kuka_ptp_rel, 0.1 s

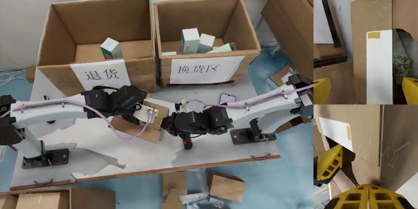R joints 91 88 56 -10 19 108, 45 -57 150, 32 72 -62, -27 -56 -78, 0. L joints -78 106 89 -35 -12 49, 132 9 164, 32 -54 -78, -74 37 -57, 79. Camera -205 -24 865, 44 -3 -90, -11 -99 -2

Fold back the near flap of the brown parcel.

R: GRIP(0.1)
L: PTP_REL {A1 0.27, A2 0.24, A3 -0.05, A4 0.35, A5 0.18, A6 0.25}
L: GRIP(80.3)
